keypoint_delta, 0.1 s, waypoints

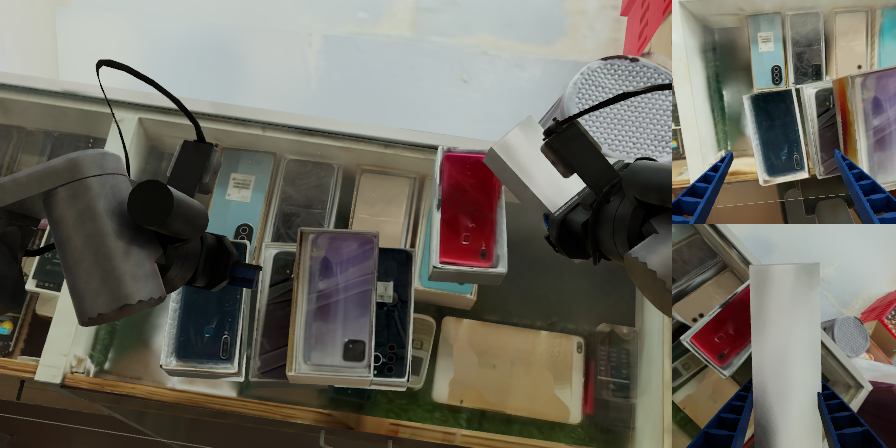R 268 795 347, -13 86 50, 77 -24 59, 52. L -150 792 271, 9 96 27, 98 -3 -21, 100. Camera 958, 0 93 38, 100 0 0

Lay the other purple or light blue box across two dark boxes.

R456493483512485537471471527 L508459530528487471541501532
